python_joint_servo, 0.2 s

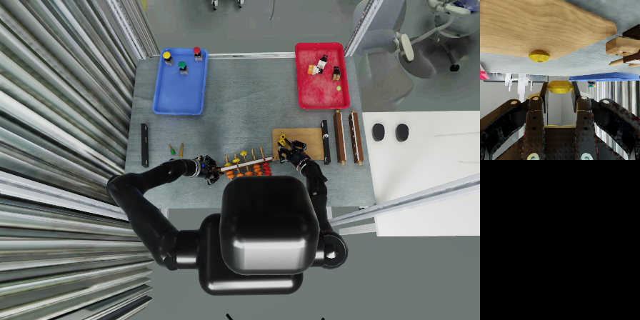R joints -4 -6 2 -89 -102 28 -28, 453 -159 69, 77 46 -45, -51 86 0, 33. L joints -54 40 -101 -86 -42 -16 -11, 334 126 16, 14 -60 -79, 97 24 0, 21. Camera 8 14 1247, 30 2 -96, 1 -100 -2
right.servo_j([-0.063, -0.102, 0.031, -1.557, -1.774, 0.486, -0.495])
right.gripper.move(0.033)
left.servo_j([-0.937, 0.700, -1.755, -1.504, -0.726, -0.286, -0.197])
left.gripper.move(0.021)

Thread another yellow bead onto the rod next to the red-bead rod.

right.servo_j([-0.072, -0.209, 0.156, -1.597, -1.467, 0.515, -0.310])
right.gripper.move(0.000)
left.gripper.move(0.000)
